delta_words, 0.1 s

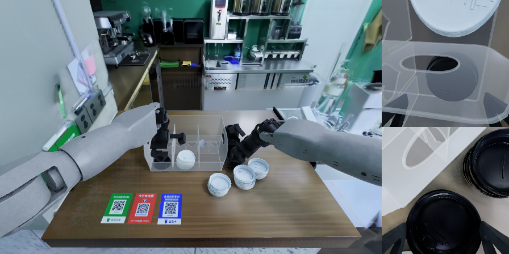R 198 569 593, -37 87 33, 70 3 71, 80. L -127 568 605, -1 99 13, 2 13 -99, 85. Base. Camera 635, 0 58 81, 100 0 0

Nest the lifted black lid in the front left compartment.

R right 2 up 6 near 2 tipnear 1 close 5 L right 2 up 3 near 3 tipnear 1 close 1 B500500500
